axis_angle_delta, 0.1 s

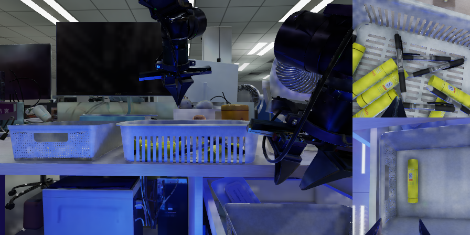R 246 -170 7, 48 14 -87, -4 -98 -18, 33. L 468 -10 133, 51 -3 -86, 14 -98 12, 0. Camera -31 -9 103, 100 1 -2, 1 -100 0

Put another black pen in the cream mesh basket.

right position: 0.0 0.0 0.0; gripper: 3.4
left position: 0.0 0.0 0.0; rotation: -0.46 0.23 0.85 0.3
